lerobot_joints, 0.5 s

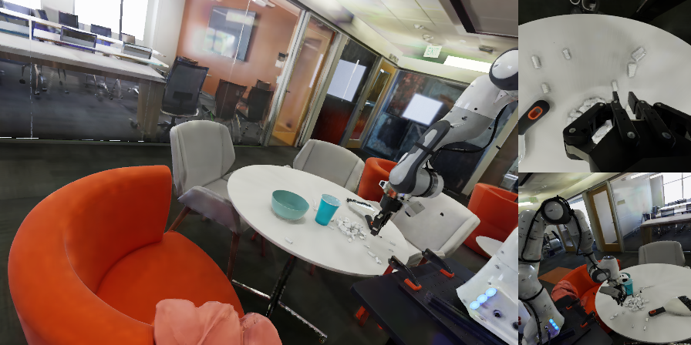R joints -16 30 -1 -145 3 175 -34, 406 -125 83, -3 -1 -100, -24 97 0, 22. Camera -75 892 558, 75 -56 -37, -48 -83 30
{"j1.pos": -15.7, "j2.pos": 30.3, "j3.pos": -0.8, "j4.pos": -145.2, "j5.pos": 2.7, "j6.pos": 174.9, "j7.pos": -34.3, "grip.pos": 25}

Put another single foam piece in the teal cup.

{"j1.pos": -17.5, "j2.pos": 32.4, "j3.pos": 0.5, "j4.pos": -143.3, "j5.pos": 2.3, "j6.pos": 176.3, "j7.pos": -36.1, "grip.pos": 25}
